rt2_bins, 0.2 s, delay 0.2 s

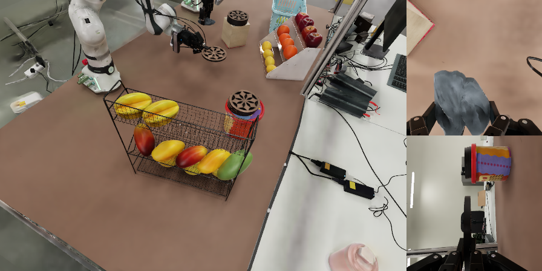R 403 -159 169, 98 -21 -3, -3 -1 -100, 10. L 277 67 187, -2 -1 -100, 5 -100 1, 75. Camera 855 -1143 871, -23 54 -81, 88 47 6

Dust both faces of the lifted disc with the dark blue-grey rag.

0 110 142 122 128 128 139 255 136 120 127 128 128 128 152
